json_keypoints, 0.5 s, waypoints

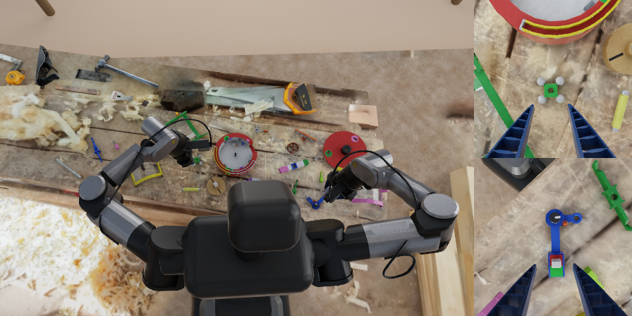R 212 -364 58, -15 18 -97, 78 63 0, 49. L 381 194 61, 4 -26 -97, -99 -13 0, 44. Camera -14 33 1271, 30 -2 -95, -5 -100 1
{"right": {"points": [229.8, -386.2, 174.6, 184.7, -386.1, 58.2, 238.3, -342.5, 58.0]}, "left": {"points": [376.9, 225.3, 177.1, 349.3, 190.2, 61.2, 413.0, 198.4, 61.3]}}

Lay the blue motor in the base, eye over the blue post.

{"right": {"points": [228.5, -381.6, 132.3, 183.1, -380.1, 16.1, 235.8, -336.0, 16.4]}, "left": {"points": [377.0, 226.1, 176.9, 349.0, 190.2, 61.2, 413.3, 198.0, 61.4]}}
